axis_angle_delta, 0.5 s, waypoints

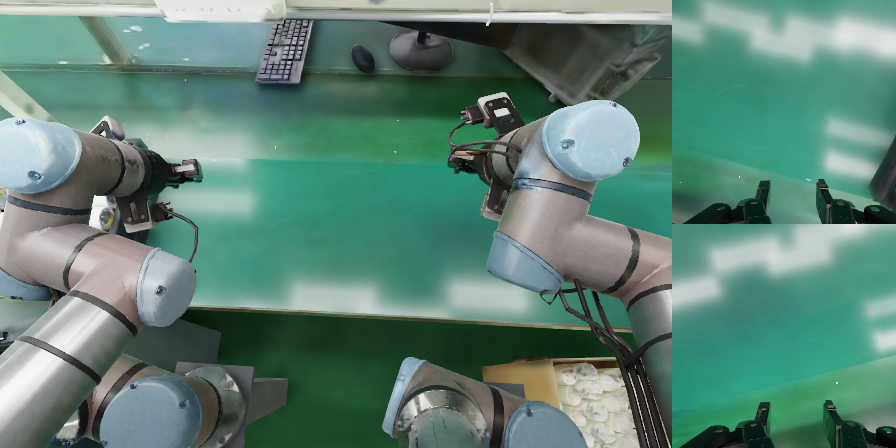R 438 -217 227, 47 3 -88, 20 97 14, 45. L 400 323 219, 46 -3 -89, -20 97 -13, 40. Camera 78 -1 768, 40 5 -91, 6 -100 -3

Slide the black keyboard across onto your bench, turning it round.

right position: 13.6 12.0 -9.7; rotation: 0.56 0.11 -0.82 25.1; gripper: 1.3
left position: 17.2 0.4 -10.2; rotation: -0.49 0.21 0.85 28.2; gripper: 0.7
